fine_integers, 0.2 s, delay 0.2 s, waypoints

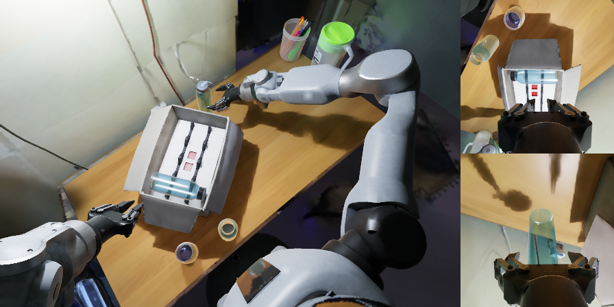R 663 -312 124, 67 38 -64, -50 87 -1, 92. L 374 115 390, 31 -41 -86, 80 60 1, 23. Camera 147 11 963, 30 -25 -92, -63 -77 0
66323,-31196,12431,-5933,22041,2626,9164,37393,11537,39000,11796,23585,-3193,2294

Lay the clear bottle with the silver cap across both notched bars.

68050,-30345,10908,-5656,22185,2746,9174,37452,11536,39037,11735,23509,-3254,2382
